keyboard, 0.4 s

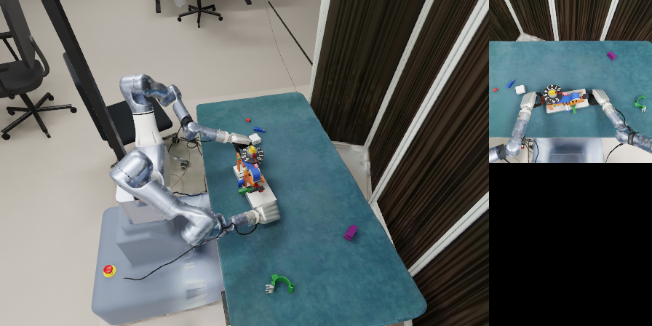R 69 1124 731, -30 54 79, 93 0 36, 0, tips -16 102 94, -38 109 128, -34 77 77, -48 82 64, -65 80 58. L 1 1091 1000, 25 75 -61, 93 0 38, 0, tips -7 105 102, 12 106 141, 13 82 71, 32 78 72, 49 80 66. Camera 1142, -1 75 67, 100 1 0

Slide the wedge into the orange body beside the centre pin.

R> r1 x1 L> d2 f1 s4
